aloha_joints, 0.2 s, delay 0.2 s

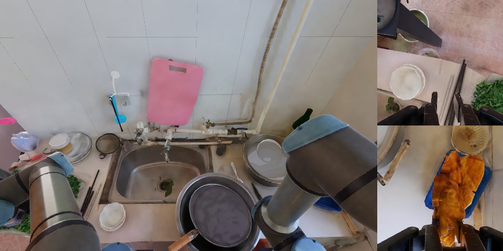R joints 23 -94 131 -126 -90 -243, 273 -586 175, 0 0 -100, -5 -100 0, 25. L joints 132 -105 128 -107 -100 35, 175 568 232, 2 -19 -98, -16 97 -19, 27. Camera -108 74 982, 70 -1 -72, -1 -100 0
[2.308, -1.832, 2.242, -1.873, -1.742, 0.604, 0.31, 0.404, -1.648, 2.278, -2.202, -1.571, -4.248, 0.29]

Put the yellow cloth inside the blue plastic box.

[2.308, -1.832, 2.242, -1.873, -1.742, 0.604, 0.30, 0.376, -1.501, 2.367, -2.437, -1.571, -4.231, 0.00]
